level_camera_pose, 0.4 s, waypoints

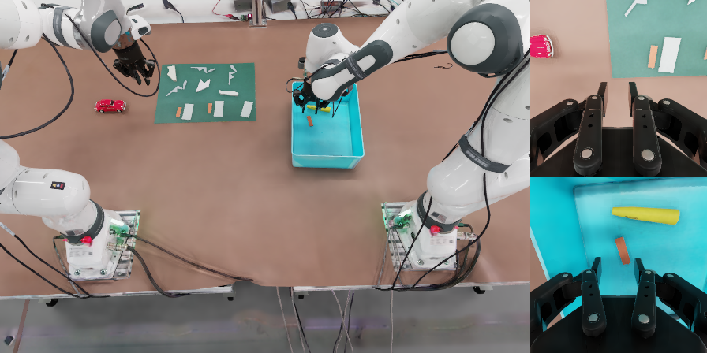R 148 958 730, -1 100 -2, 99 1 -11, 43. L -438 843 775, 0 100 0, 100 0 -2, 25. Camera 1028, -2 90 43, 100 2 0
R537739432499600498599501489043 L390711444500600500600500498025

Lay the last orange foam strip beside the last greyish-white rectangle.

R539740433500600500596500528043 L390711444499600500600501498024
